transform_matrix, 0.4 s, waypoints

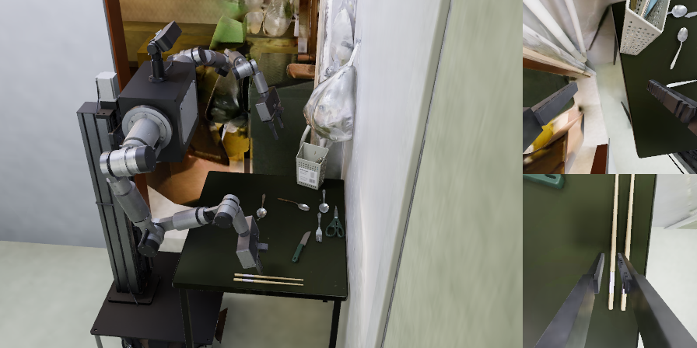R 357 -266 39, 29 6 -95, 4 -100 -5, 18. L 367 409 194, 35 -5 -94, -17 -98 -1, 91. Camera 491 -1562 1322, -8 82 -56, 99 10 0
right matrix: 0.956 0.044 0.290 0.357 0.027 -0.998 0.062 -0.266 0.292 -0.052 -0.955 0.039; gripper: 0.018
left matrix: 0.921 -0.173 0.349 0.367 -0.167 -0.985 -0.048 0.409 0.352 -0.015 -0.936 0.194; gripper: 0.091

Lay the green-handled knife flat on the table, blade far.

right matrix: 0.839 0.516 0.172 0.410 0.513 -0.856 0.064 -0.205 0.181 0.035 -0.983 0.058; gripper: 0.034
left matrix: 0.921 -0.173 0.350 0.367 -0.167 -0.985 -0.048 0.409 0.353 -0.014 -0.936 0.194; gripper: 0.092
